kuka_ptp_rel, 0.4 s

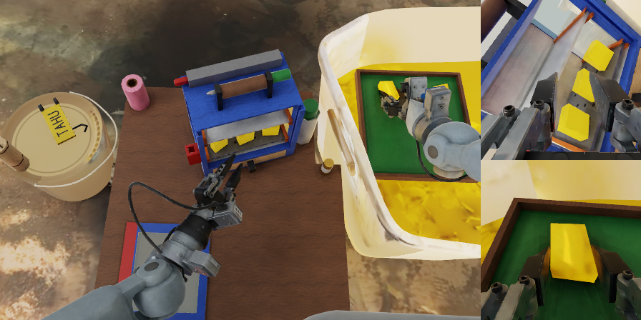R joints -154 -49 71 78 114 15 13, 695 -277 52, 79 15 -59, 19 -98 0, 40. L joints 72 -36 15 -116 17 10 -29, 440 101 153, 90 -43 -8, -32 -51 -80, 29. Camera 94 79 969, 40 1 -92, 4 -100 0

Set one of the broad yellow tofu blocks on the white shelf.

R: PTP_REL {A1 1.03, A2 -0.92, A3 -2.23, A4 -0.08, A5 1.61, A6 1.12, A7 -0.78}
R: GRIP(32.1)
L: PTP_REL {A1 8.09, A2 3.21, A3 -7.83, A4 -3.47, A5 -20.35, A6 -9.24, A7 1.23}
L: GRIP(29.8)
